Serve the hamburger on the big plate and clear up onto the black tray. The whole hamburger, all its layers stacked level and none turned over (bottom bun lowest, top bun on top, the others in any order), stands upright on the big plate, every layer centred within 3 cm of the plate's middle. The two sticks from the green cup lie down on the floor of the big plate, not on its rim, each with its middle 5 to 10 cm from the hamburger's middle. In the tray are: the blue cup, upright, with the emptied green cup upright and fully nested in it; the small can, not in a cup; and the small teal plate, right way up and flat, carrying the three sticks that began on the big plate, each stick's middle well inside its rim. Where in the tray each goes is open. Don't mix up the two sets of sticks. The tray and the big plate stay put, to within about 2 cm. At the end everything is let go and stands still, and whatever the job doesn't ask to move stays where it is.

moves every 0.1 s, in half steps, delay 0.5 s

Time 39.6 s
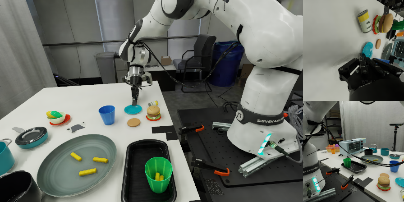C529 R469610440494574433493433426006e533487411

R503502503
R503502503
R503502503
R503502503
R501502504
R501502504
R501502504
R501482504
R501460504
R505422486506490500494
R506384467509480504494
R506378436510474506494
R507386409510472506494
R513406393510474506494
R514434412507482504494
R520454410507484504494
R522464409507484504494
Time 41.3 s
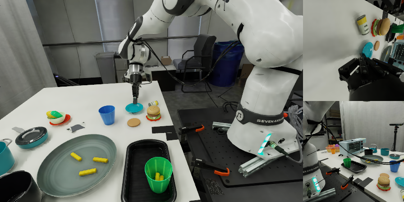C529 R470605440498576435498435424006e534483409

R523470401507484504494
R517468417505488505494
R516466413505486505494
R516464413505486505494
R518466404507484504494
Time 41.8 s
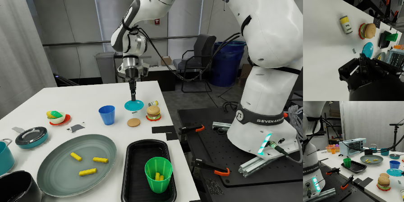C529 R471595426507580440511439421006e534468399

R514466422505488505494
R515466417505488505494
R517468415505486505494
R520468406505484503494
R517470423505488503494
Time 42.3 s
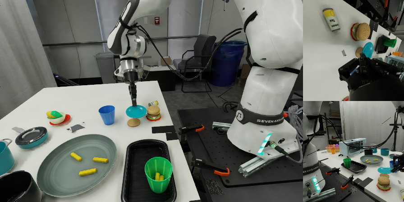C529 R474595411512581443521442421006e535460392

R516470419505486503494
R517470417505486503494
R519470408505484503494
R515470426505488503494
R515470424505488503494
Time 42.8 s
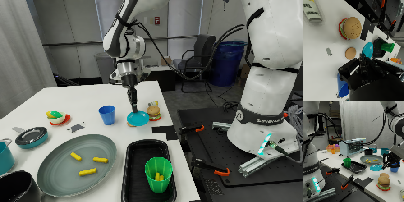C529 R476594395518583447530444423006e537455385

R516470421505488503494
R518472410505486503494
R516474427504490501494
R517476423504488501494
R516478421504488501494
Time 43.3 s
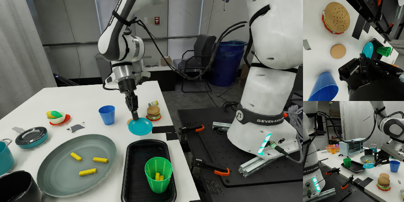C529 R478593380524584451539445426006e538451378

R518480412504486501494
R514480428504490499494
R515496430506488498494
R513508439506486498494
R510514446504488499494
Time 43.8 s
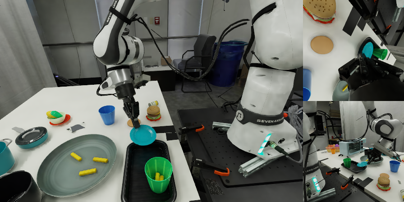C529 R481593366529584454548446431006e538448372

R506526461504494499494
R501532479
R498534492
R497526497501506498494
R496520499501508498494
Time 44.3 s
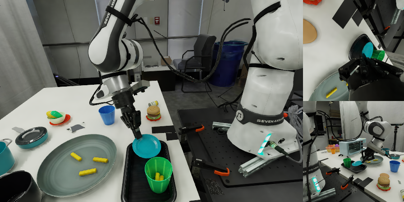C529 R483594352535585460557447437006e538447368

R494514500501508498494
R490510501501506498494
R490510501502506499494
R488510501502506499494
R487512499500506500494
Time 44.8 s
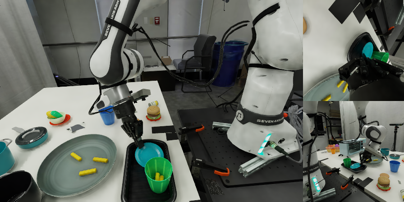C529 R485601349536585462560447439006e534450367

R487506499499506498494
R487502499499506498494
R486496502500506500494
R486494502500506500494
R486494502500506500494
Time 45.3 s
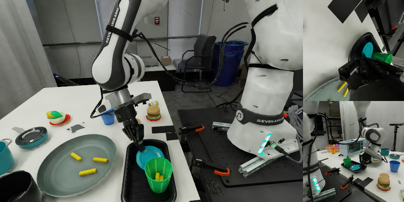C529 R486605349536585462559447439006e532452368

R486494502500506500494
R488496501499506498494
R494496500499506498514
R497496497499504498509
R500496494499504498509
R502496493
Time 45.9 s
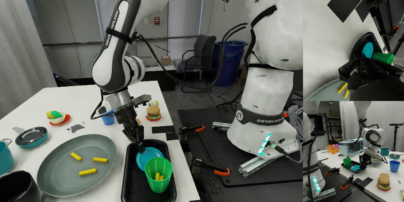C529 R485606349536585462559447439006e531453369

R503496495
R503496497
R502496499
R502496501
hold
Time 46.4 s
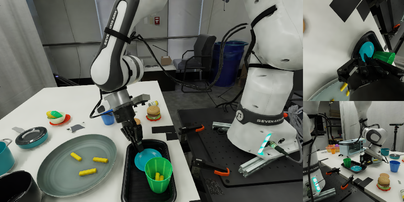C529 R484606349535585461558448437015e530453369

hold
hold
hold
hold
hold
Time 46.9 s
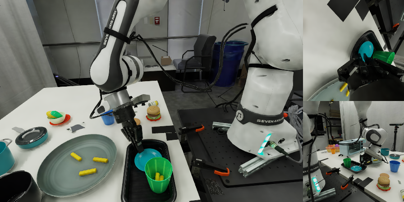C529 R484606349536585461557447437014e531453368

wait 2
R500478500502500501500
R500458500504502501500
R479434491516512506500
R462418481527520509500
R446428467532522512500
R437444457533522514500
R433468460533520514500
R431492467531518515523
R422506471528518513523
R412514472526518514521
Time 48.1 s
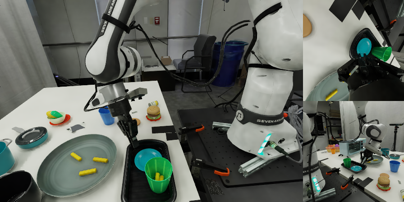C529 R479597348532588464554452430014e535449365

R429516484520514511512
R425524481520514511500
R418532478520516513500
R406534473523518515500
R425534476518514512500
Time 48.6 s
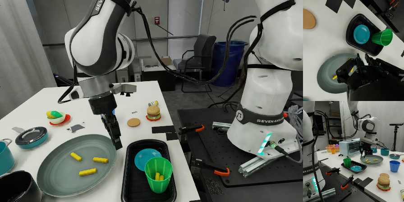C529 R466589339521595477547470417030e539445357

R432544477518514512500
R438550483518514512500
R441554487518514514500
R447552487516512512500
R456546489511510511500
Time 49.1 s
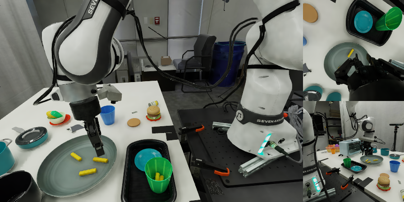C529 R453589334512598486539483409038e535447353

R465544493508506508500
R472542497508504508500
R477540500508502506500
R482540501506502507500
R483540498506500507500
